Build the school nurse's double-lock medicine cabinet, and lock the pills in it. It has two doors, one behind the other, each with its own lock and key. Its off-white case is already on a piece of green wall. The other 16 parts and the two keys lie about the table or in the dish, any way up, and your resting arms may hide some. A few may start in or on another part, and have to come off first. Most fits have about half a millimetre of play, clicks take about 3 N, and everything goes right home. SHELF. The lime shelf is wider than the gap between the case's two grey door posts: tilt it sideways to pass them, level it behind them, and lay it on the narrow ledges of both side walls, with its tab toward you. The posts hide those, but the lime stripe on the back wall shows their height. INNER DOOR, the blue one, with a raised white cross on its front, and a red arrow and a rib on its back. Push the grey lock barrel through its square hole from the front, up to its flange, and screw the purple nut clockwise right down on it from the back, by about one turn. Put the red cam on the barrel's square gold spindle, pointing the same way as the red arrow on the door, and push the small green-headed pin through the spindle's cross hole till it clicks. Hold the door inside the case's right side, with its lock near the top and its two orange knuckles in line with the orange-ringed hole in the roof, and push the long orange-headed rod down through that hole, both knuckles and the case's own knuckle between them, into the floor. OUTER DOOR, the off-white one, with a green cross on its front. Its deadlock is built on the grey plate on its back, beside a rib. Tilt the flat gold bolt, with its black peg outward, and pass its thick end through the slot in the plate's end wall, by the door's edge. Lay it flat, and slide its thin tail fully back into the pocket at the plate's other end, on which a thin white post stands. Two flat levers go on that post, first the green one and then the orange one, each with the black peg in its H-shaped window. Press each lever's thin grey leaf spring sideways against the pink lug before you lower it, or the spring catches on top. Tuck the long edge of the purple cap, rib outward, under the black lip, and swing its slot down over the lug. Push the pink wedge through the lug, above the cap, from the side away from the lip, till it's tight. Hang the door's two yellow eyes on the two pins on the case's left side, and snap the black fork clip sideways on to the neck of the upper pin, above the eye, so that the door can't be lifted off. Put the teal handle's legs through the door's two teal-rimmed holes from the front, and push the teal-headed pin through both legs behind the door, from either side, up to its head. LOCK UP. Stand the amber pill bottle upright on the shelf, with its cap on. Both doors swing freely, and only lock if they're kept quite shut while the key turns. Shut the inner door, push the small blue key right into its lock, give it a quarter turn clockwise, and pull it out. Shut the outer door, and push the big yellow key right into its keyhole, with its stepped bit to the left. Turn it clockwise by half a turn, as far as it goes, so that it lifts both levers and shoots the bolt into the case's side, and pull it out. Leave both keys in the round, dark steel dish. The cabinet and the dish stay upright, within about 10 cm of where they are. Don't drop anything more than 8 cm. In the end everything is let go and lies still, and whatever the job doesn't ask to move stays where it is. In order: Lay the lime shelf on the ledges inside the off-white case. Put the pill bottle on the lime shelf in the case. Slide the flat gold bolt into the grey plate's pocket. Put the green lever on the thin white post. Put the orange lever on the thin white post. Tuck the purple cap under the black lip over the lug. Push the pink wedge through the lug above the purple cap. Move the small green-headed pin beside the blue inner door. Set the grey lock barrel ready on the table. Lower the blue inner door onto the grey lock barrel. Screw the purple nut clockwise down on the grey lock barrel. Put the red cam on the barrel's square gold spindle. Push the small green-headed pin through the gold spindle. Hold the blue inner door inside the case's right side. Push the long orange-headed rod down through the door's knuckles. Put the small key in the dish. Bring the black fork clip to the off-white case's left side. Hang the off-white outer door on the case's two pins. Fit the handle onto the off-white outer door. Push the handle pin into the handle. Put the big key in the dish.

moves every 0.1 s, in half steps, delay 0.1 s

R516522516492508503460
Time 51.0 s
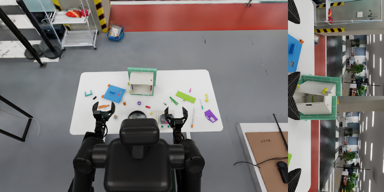C560 R554764383506505600600495494095e553745234 L428768396502515599600499499095e418751246

R532544530485516506460
R533542532487516506460e523526537
R533542532487516506461e538526541
R531548536482514504477
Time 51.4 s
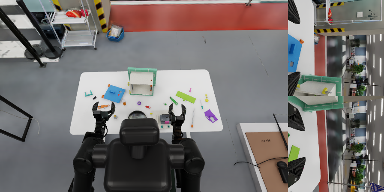C560 R560772388517515597599498484054e554749240 L428768396502515599600499499095e418751246

R529542534485514506486
R535542533487516506495e517526552
R537550535485518506500e528526559
R531544534484514504500
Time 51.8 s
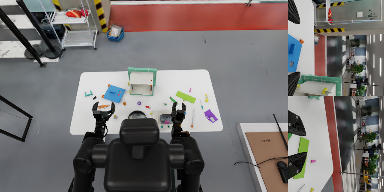C560 R567782395527527592596500472036e556754249 L428768396502515599600499499095e418751246

R529542534485514506500
R535544533485516506500e513520563
R533540532487516506500e527514561
R519524522492508501500
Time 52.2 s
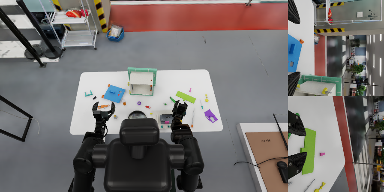C560 R573791402535539585592500462036e558759261 L428768396502515599600499499095e418751246

R512520516492506501500
R516524514492508503500e525504533
R516520516494508503500e533502534
R514518514494504501500
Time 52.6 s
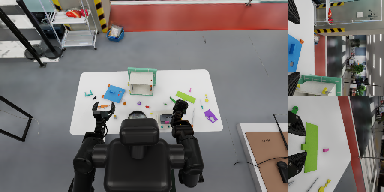C560 R577795405539544581590500456036e561760268 L428768396502515599600499499095e418751246

R510516511494504503500
R511512509496506501500e529498522
R509512507496504501500e537494521
R507512509496502501500
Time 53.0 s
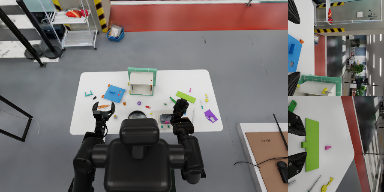C560 R579798407541547578588499453036e565760273 L428768396502515599600499499095e418751246

R507512509
R507510505496502501500e523496517
R504504501e524494511
R503498504
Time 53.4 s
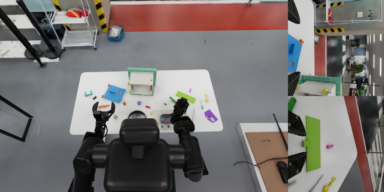C560 R580800408542550576588499452036e569759275 L428768396502515599600499499095e418751246

hold
hold
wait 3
R506518511
R511534521
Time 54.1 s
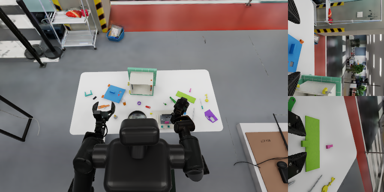C560 R580801409542550576588498452036e570759276 L428768396502515599600499499095e418751246

R511538521
R506530517e515496522
R504520512e521494517
R505516509
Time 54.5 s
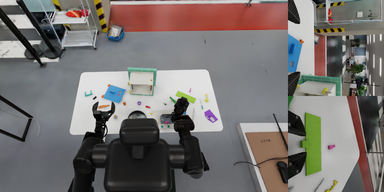C560 R582807413542550576588499452036e571759280 L428768396502515599600499499095e418751246

R503516508
R503514508500500502500
R501512508
R503512510e514496514
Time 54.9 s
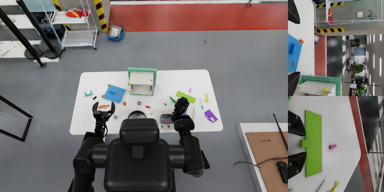C560 R583810414542550576588499452036e572759282 L428768396502515599600499499095e418751246

R503512510e518494516
R503510506
R498506502
hold
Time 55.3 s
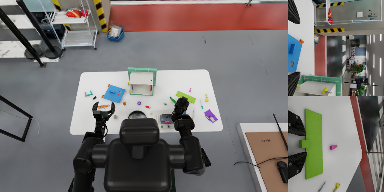C560 R584812416542550576588499452036e574758285 L428768396502515599600499499095e418751246

hold
hold
hold
R500500500500500500464
R500500500500500500464
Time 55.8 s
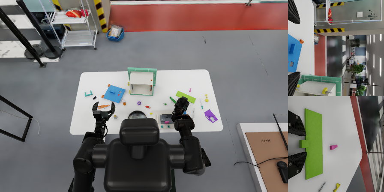C560 R584812416542550576588499452031e574758285 L428768396502515599600499499095e418751246

R500500500500500500475
R500500500500500500483
R500500500500500500483
R500500500500500500483
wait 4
R500472500 L510510501498500500460
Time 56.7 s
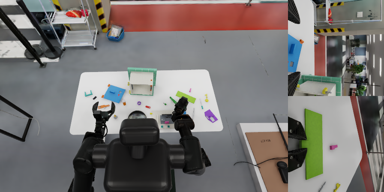C560 R584812416542550576588499452018e574758285 L428768396502515599600499499095e418751246

R500444500 L518518501498502500460
R495424493 L522522501498502500460e471496512
R489426481 L522522501498502500467e463496513
R490452485 L518516501498504500482
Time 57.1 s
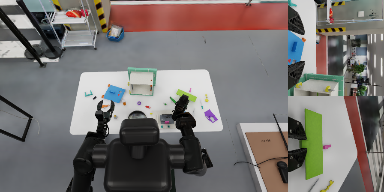C560 R583802414542550575587499452018e576757283 L431771396502516599600499498054e416751247

R485458478 L514514502498502498491
R476456461 L514512502
R470448456 L516514502498502500500e481498511
R455456466503494506490 L516516502e478498513
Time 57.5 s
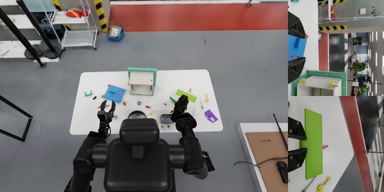C560 R579793408542550575587499452018e577757278 L434774397504518598600499497042e414751249

R440466476504492512490 L518516501
R443474480504492512490 L518516501498502500500
R437478485504492514490 L516514502
R430482488504490514490 L514514502498502500500
